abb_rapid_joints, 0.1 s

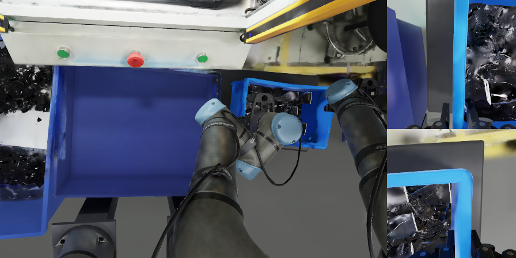R joints -132 -146 -91 -40 86 -37, 371 -693 207, -10 1 -99, -9 -100 0, 20. L joints -133 -141 -104 -29 88 -41, 329 -349 208, -5 0 -100, -4 -100 0, 23. Camera 448 -12 1120, -16 -17 -97, 2 -98 17
T_ROB_R: MoveAbsJ [-132.2,-145.5,-91.0,-39.7,86.4,-37.3], vmax, fine, tool0;
T_ROB_R: g_MoveTo 20.2;
T_ROB_L: MoveAbsJ [-132.9,-141.2,-104.0,-28.5,88.2,-40.6], vmax, fine, tool0;
T_ROB_L: g_MoveTo 22.6;

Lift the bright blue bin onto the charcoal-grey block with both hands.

T_ROB_R: MoveAbsJ [-132.1,-145.5,-91.1,-39.5,86.4,-37.4], vmax, fine, tool0;
T_ROB_R: g_MoveTo 43.1;
T_ROB_L: MoveAbsJ [-132.8,-141.1,-104.2,-28.5,87.8,-40.4], vmax, fine, tool0;
T_ROB_L: g_MoveTo 43.1;
